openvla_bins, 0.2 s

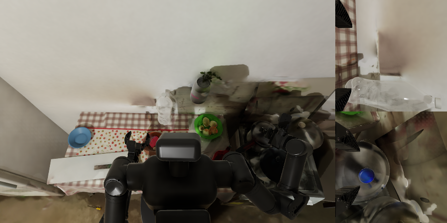R 604 123 1203, 26 -4 97, 89 39 -22, 66. L -185 135 1324, 12 -71 70, 99 9 -7, 105. Camera 1399, -1 -49 -87

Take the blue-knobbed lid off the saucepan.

132 127 126 128 128 131 154 128 128 128 128 128 128 255
